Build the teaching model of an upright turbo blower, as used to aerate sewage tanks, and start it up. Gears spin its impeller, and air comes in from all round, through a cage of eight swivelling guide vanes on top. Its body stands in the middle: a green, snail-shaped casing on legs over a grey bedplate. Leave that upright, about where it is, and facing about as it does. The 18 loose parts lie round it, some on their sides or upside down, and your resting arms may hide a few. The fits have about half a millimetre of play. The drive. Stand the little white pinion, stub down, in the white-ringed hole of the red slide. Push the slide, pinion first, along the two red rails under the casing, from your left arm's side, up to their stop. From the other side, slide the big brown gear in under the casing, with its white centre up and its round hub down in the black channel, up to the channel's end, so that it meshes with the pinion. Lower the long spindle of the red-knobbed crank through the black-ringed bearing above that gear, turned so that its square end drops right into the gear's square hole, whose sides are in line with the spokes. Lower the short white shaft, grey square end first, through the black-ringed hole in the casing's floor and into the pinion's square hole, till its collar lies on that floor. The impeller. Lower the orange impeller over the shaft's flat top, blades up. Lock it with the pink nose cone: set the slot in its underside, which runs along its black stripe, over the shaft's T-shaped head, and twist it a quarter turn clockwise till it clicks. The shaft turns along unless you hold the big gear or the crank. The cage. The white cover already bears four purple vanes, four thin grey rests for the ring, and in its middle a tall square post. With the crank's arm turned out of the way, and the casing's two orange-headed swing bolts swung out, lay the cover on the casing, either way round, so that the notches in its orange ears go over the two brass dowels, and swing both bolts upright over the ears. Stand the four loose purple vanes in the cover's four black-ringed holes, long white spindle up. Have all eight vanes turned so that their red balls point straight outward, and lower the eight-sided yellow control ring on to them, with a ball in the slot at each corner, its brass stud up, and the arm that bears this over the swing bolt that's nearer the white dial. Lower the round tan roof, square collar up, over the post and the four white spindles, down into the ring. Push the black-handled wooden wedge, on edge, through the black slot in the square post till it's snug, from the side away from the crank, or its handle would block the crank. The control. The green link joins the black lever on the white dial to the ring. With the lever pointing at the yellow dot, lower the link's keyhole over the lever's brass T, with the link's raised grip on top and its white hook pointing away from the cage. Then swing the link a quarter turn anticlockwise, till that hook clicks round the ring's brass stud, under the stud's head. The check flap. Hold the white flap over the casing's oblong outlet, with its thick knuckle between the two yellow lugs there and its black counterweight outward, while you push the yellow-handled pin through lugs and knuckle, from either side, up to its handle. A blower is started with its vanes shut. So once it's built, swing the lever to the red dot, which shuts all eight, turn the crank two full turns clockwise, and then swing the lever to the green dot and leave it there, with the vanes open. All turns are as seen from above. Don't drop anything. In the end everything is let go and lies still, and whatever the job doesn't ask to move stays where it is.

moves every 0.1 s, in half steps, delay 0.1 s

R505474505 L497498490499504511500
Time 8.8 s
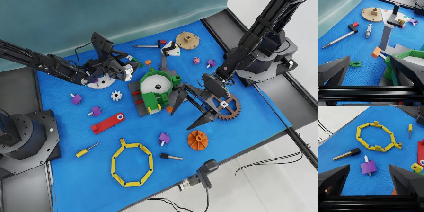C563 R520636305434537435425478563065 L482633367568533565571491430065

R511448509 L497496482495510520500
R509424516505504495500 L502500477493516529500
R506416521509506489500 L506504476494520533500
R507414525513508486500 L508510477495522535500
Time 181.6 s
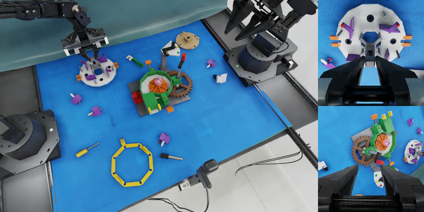C563 R554588350450582471414450507036 L441638370501600499590500543016

L502496501
hold
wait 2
L518478503499510498490
L535454507500522500490
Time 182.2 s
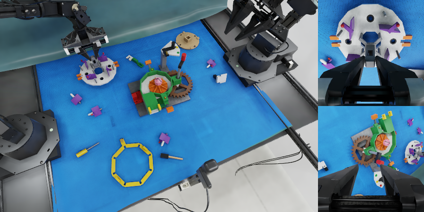C563 R554588350450582471414450507036 L441637370501600500591499543016

L554446508500536500490
L567448502498546501490
L570458499498550501490
L570466497499548502490
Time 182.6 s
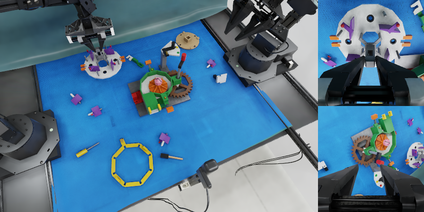C563 R554588350450582471414450507036 L450626372502600500597498523016

L569470494499548502490
L570472491499548502490
L569474487497548503490
L569474485499548502490
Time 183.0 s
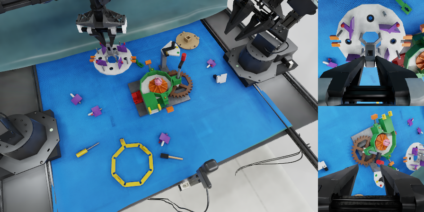C563 R554588350450582471414450507036 L462619370502600500600498495016

L568476481499548502490
L567478480499550502490
L566480476499548502490
L565482474499548502490
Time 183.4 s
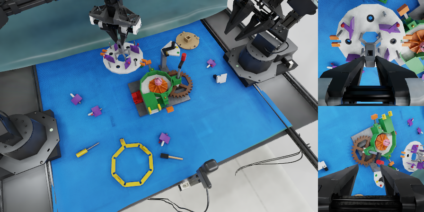C563 R554588350450582471414450507036 L473614367501600499594499467016

L564484470499548502490
L566484467499548502490
L563486464500548500490
L562486462500548500490
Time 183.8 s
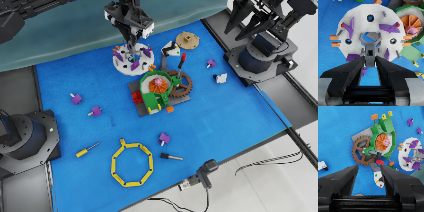C563 R554588350450582471414450507036 L484609362500600499581499442016

L559490459501550502490
L559492457499548502490
L556496454499548502490
L553498452500548500490
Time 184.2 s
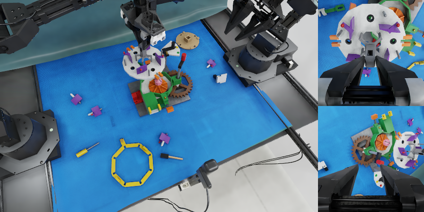C563 R554588350450582471414450507036 L493607355500600499561499421016

L537502467500532500490
L529512471501526502490
L526520474501524502490
L524524475501526502490
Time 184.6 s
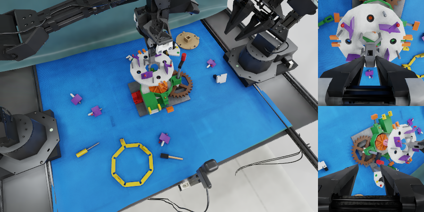C563 R554588350450582471414450507036 L500607348499600499544499410016

L519518480500518500490
L511522489498510501490
L503528497
L501534498
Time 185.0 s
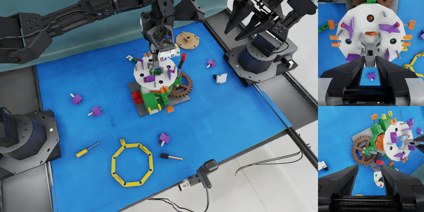C563 R554588350450582471414450507036 L503608346500600500536500407016

L499530498
L499530496
L499528496
L498530499
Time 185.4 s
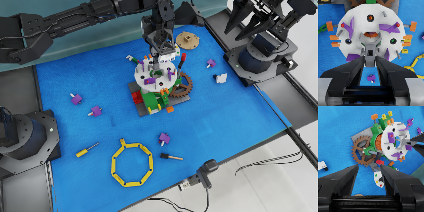C563 R554588350450582471414450507036 L503612346500600499536500407016

L498526499
L498522499
L499516496
L499514496
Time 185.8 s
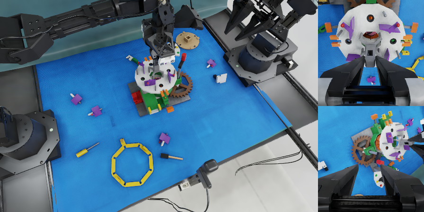C563 R554588350450582471414450507036 L503614346500600499536500407016

L497514497
L498514499
L498510499
L499508498
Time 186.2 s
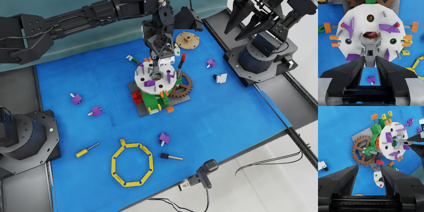C563 R554588350450582471414450507036 L503615345499600499536499407016

L499502498
hold
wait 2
L509510502
L514520506
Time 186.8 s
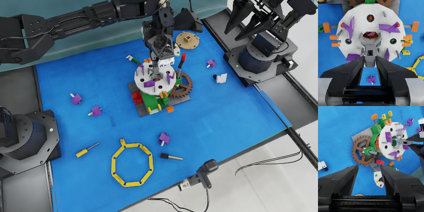C563 R554588350450582471414450507036 L503616345499600498535499406016

L514516506
L514510506
L514508505
L512510505
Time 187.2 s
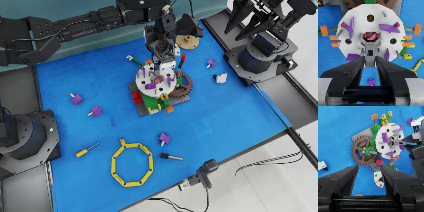C563 R554588350450582471414450507036 L504620346497600498535499406016

L510506506
L507506502
L505510503
L502514501
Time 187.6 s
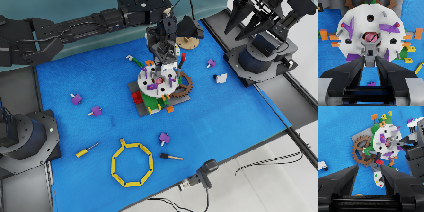C563 R554588350450582471414450507036 L505622347499600498535499406016

L500516500
L500510500
hold
hold
